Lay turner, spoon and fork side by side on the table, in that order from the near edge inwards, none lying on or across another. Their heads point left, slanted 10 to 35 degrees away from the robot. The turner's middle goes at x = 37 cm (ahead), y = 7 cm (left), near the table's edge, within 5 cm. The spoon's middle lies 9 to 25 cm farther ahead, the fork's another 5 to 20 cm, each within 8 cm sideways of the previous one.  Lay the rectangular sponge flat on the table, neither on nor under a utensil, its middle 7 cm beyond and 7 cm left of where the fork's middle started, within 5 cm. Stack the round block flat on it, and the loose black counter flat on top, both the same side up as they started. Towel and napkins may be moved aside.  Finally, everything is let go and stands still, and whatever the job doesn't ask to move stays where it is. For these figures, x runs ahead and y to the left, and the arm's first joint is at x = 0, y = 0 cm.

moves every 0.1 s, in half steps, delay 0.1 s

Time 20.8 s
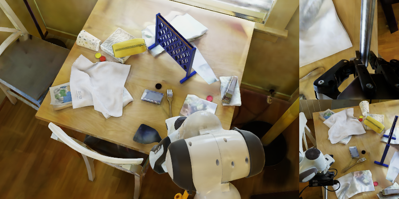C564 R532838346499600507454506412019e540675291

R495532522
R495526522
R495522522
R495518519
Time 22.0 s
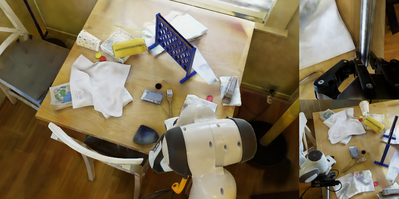C564 R532843348499600507455506411019e539678299

hold
hold
hold
hold
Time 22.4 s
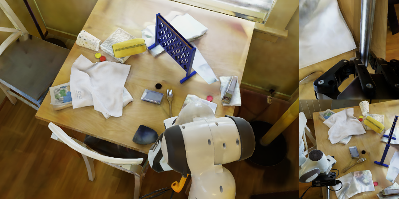C564 R531843349499600507456506411019e538679301

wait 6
R502498499500500500517
R502498499500500500517
R502498499500500500517
R502498499500500500509
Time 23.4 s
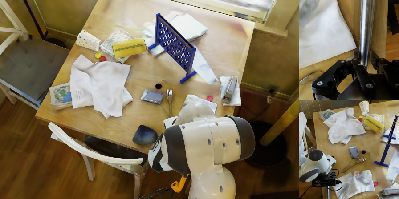C564 R531843349499600507456506411031e538679300

hold
hold
hold
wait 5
R502470499
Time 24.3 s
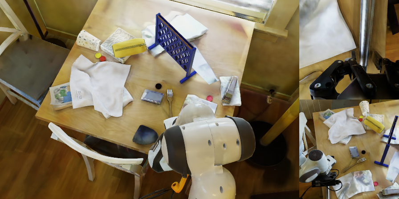C564 R531843349499600507456506411036e538678300

R502440499
R501420506498516501500
R497408511497530502500
R492424533497544502500
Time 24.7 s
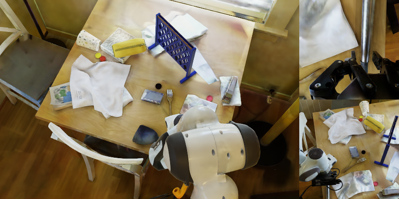C564 R533836351499600507451506413036e540675292

R489444551497550502500
R490474592494562501500
R490498627491574501500
R491516659488582500500
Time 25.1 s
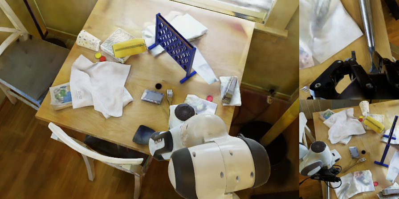C564 R532827358499600508432505427036e541673285

R489532677487588501500
R488542678486586499500
R486550671486582499500
R487550650487572498500
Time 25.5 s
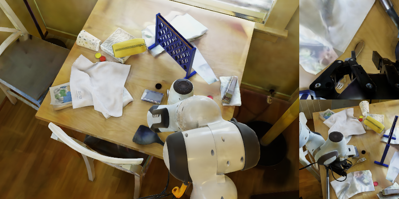C564 R532826383499600506406501465036e538678298

R488546631488564500500
R488542600490550499500
R488536577490540499500
R489530548492526498500
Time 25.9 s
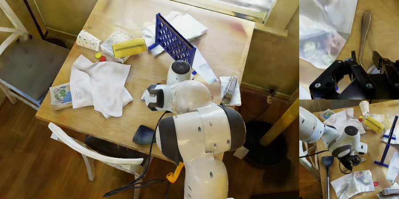C564 R531829399499600503400499491036e535685309

R489526528492516498500
R489524513492510498500
R490522506492508498500
R490520503493506497500
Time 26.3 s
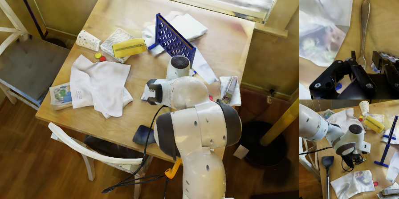C564 R531829402499600503400499495036e534687313

R489520502495506499500
R490518503495504499500
R495514503
R499508503
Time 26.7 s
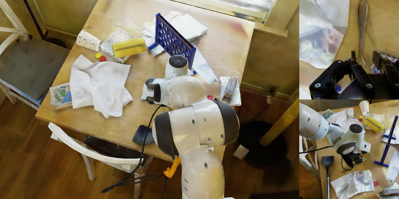C564 R530831402500600500400500497036e533688314

hold
hold
R501496497
R501496497
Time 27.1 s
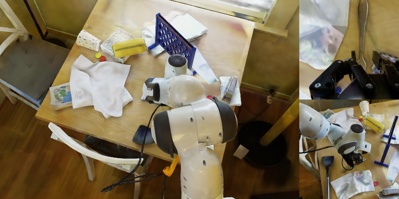C564 R530833403500600500400500498036e532690315

R500496496
R500496496
R500496496
R500496496
R500496496
R500496496
R498516497
R497536495500496500500
R495550496
R495562499
R496562505
R497558511505496501500
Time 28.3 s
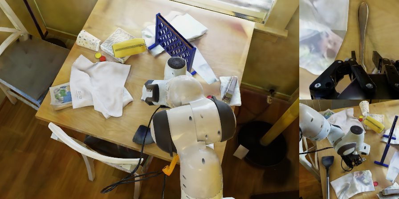C564 R529838401501600498400501498036e532691317

R499546514505496501500
R500538516505496501500
R499528517505496501500
R500520519505496501500
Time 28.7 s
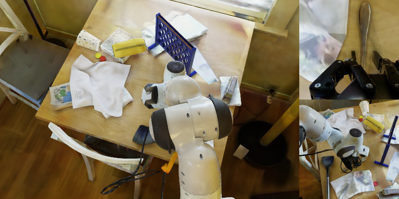C564 R530842400501600498400501498036e531694319

R498516520505496501500
R498516520505496501500
R497516518505496501500
R499516517505496501500
R499516514
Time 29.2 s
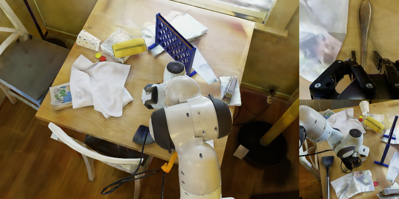C564 R529842401501600499400501497036e531694320

R500512512
R500506507
hold
hold
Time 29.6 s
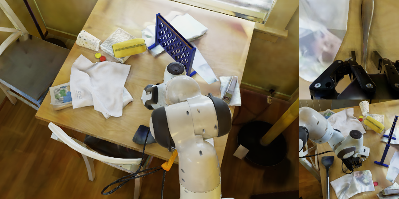C564 R529844403501600500400501496036e531696321

R499496498
R501496497
R501496497
R501496497
R501496497
R501496497
R501496497
R500496496
R501496497498500501464
